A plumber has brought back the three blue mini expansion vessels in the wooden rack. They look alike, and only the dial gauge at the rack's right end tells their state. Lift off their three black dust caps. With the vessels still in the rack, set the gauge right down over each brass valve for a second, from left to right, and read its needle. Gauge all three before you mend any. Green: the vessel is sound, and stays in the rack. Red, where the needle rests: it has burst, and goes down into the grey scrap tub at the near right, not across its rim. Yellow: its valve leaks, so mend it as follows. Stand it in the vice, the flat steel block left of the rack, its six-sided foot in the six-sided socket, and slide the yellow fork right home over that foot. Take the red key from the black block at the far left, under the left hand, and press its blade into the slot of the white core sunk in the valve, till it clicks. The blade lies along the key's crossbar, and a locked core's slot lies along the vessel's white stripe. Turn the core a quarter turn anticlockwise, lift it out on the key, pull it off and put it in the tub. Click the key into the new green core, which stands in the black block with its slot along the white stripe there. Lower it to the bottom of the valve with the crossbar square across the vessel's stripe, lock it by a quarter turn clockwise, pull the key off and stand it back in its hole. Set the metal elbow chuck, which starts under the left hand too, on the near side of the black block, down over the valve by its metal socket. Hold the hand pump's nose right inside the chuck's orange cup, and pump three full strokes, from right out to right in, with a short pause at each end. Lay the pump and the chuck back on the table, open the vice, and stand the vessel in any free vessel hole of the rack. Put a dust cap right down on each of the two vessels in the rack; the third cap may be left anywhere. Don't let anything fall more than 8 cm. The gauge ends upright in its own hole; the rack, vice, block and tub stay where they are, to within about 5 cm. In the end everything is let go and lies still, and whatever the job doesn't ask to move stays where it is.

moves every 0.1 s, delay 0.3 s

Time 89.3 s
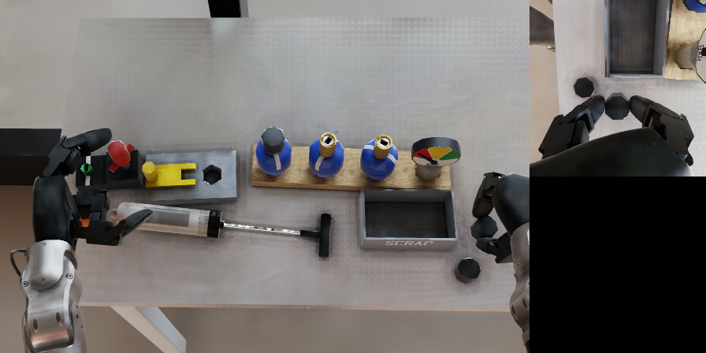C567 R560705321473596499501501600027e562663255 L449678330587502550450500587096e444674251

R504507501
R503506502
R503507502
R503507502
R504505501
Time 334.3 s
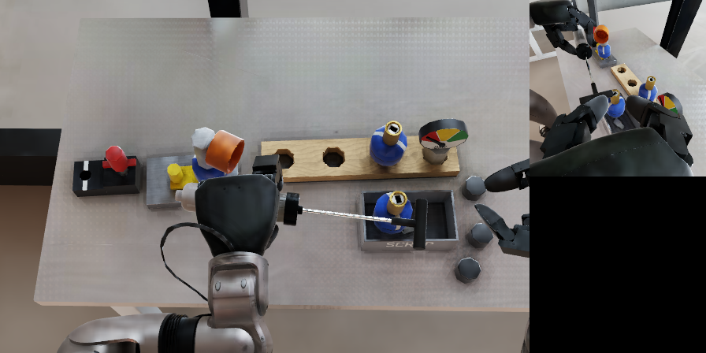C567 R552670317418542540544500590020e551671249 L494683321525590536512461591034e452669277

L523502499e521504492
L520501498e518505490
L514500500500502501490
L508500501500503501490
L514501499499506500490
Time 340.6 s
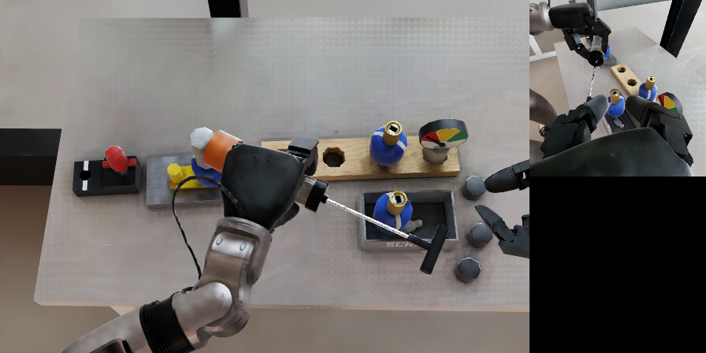C567 R552670317419542540544500590020e565660242 L500685327535589530540457581034e448670273

R496507474504501504530
R497507475505501504536
R496505479505500503528
R497502487504499501521
R495504493503499501523
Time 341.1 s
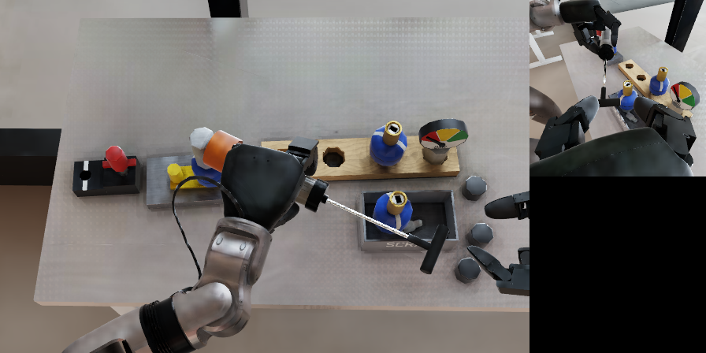C567 R551676308417538542546504589045e561660234 L500685327535589530540457581034e448670273

R493507497502500500519
R492511497500500501514
R494509497500500501510
R495508498500500501508
R495507500500500500507
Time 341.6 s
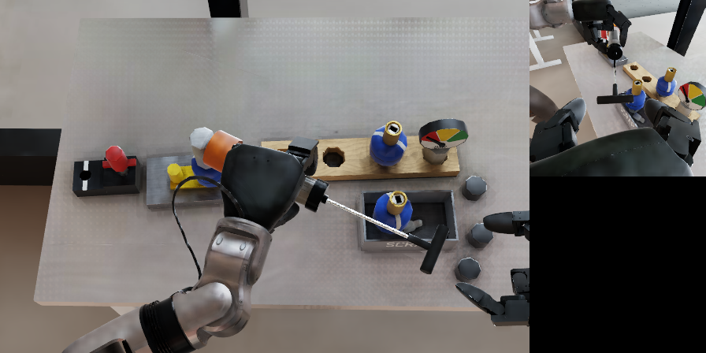C567 R549678304417534543546500589070e557661228 L500685327535589530540457581034e448670273

R494508501499500500506
R494508501499500500505
R494507501
R496504501
R497502500
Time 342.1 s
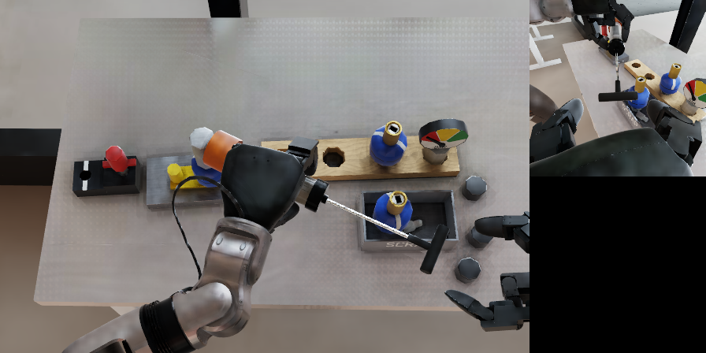C567 R548681304417534543546501589075e556661228 L500685327535589530540457581034e448670273

R498501500
R498501500
R498501499
R498500499
hold
hold
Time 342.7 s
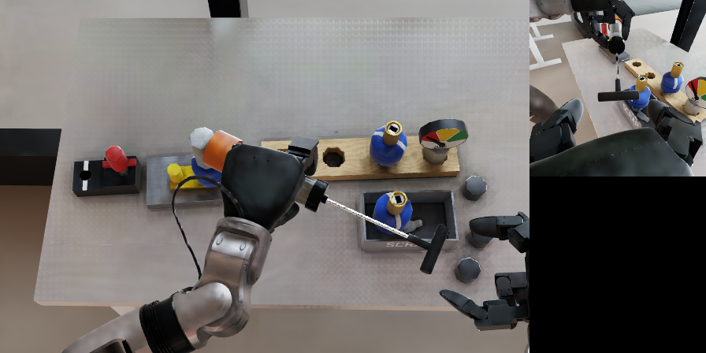C567 R547682304417535543546501589075e555662228 L500685327535589530540457581034e448670273

R495502502501500501500
R492505504
R490507506502499501500
R491508506
R492507505502499501500
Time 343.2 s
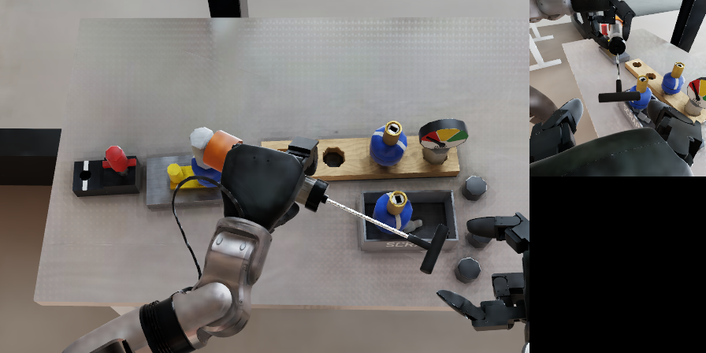C567 R546683304416534543546501589075e555663228 L500685327535589530540457581034e448670273

R493506504
R493505504
R493505504501499501500
R493505504
R495504503
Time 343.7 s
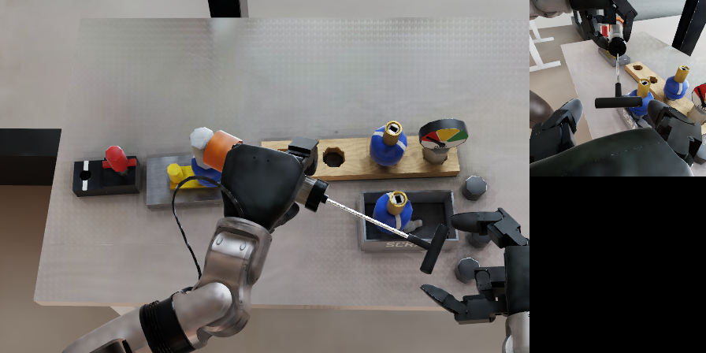C567 R542685307416532543545499589075e553665230 L500685327535589530540457581034e448670273

R497502502
R498501501
R499501501500500501466
R499500501501500501466
R500500501501500501474
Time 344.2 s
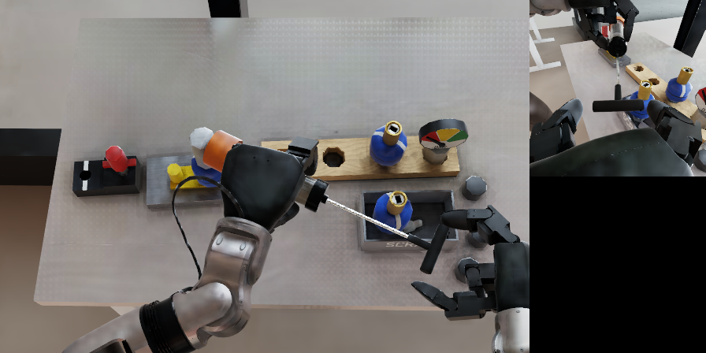C567 R540687308415531543545499589075e552666231 L500685327535589530540457581034e448670273

R499500500500499500488
R499500500500499500488
R499500500500499500488
hold
hold
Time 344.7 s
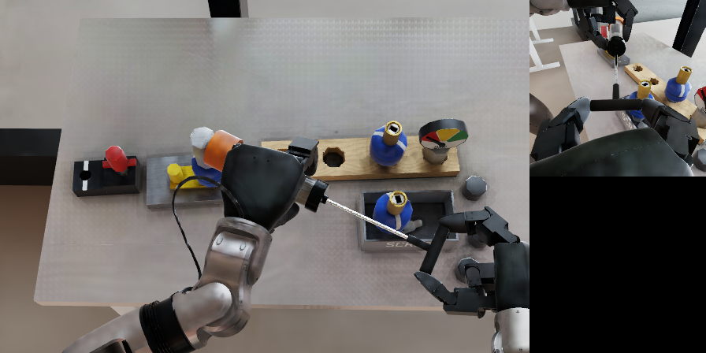C567 R540687308415531543545498589058e552666232 L500685327535589530540457581034e448670273

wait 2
R491499504
R483499507
R475498511
R471498513
R469498514
R469498513
R478499508
R481499507
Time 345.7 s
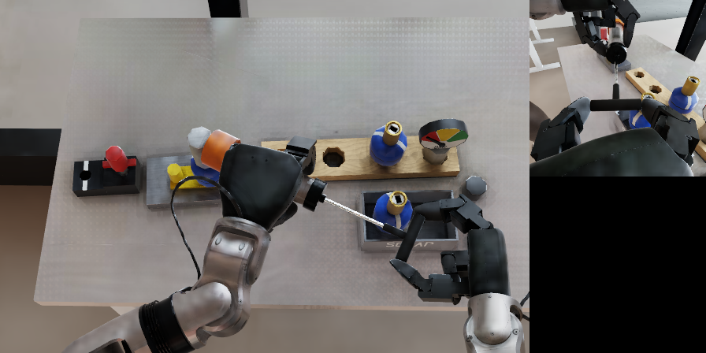C567 R532687312415531543544498590058e550669236 L500685328534589530540457581034e448670273

R482498507
R482498508
R485499505
R487499505
R488498504
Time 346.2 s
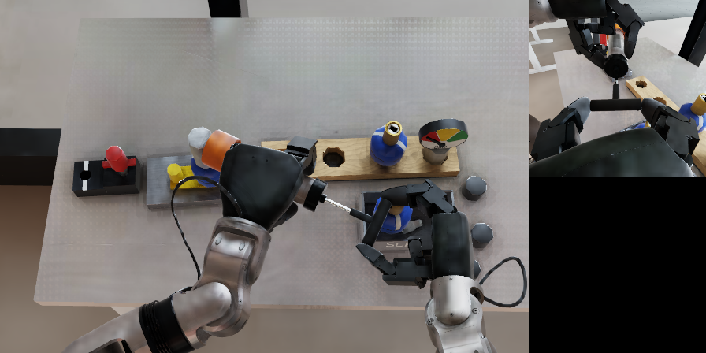C567 R523687317415531543544498590058e546672241 L500685328534589530540457581034e448670273

R489498505
R489498504
R489498504
R489499504
R492498503
